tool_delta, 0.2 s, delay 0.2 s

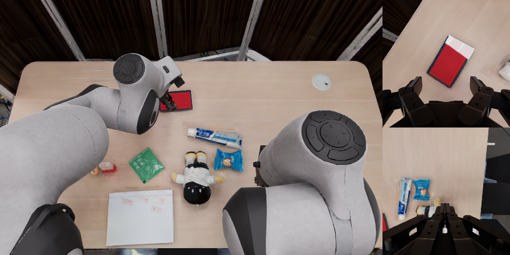R 160 603 109, 0 100 3, 0 3 -100, 2. L -87 774 424, 13 94 32, 58 19 -79, 75. Camera 901, 0 93 37, 100 0 0

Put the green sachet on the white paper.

R417466571496499499498 L422550456489519435501
